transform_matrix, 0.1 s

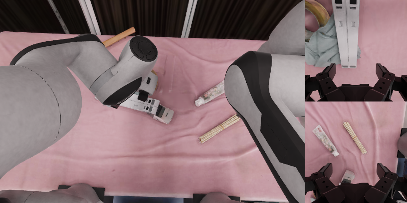R 326 -239 299, -3 0 -100, -100 -1 3, 85. L 387 134 145, 5 31 -95, -98 21 2, 78. Camera 90 1 853, 36 1 -93, 6 -100 1
right matrix: 0.013 -0.999 -0.030 0.326 -1.000 -0.013 0.005 -0.239 -0.005 0.030 -1.000 0.299; gripper: 0.085
left matrix: -0.204 -0.978 0.053 0.387 -0.926 0.210 0.314 0.134 -0.318 0.015 -0.948 0.145; gripper: 0.078

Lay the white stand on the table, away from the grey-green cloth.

left matrix: -0.221 -0.972 0.084 0.404 -0.898 0.236 0.370 0.114 -0.380 0.007 -0.925 0.116
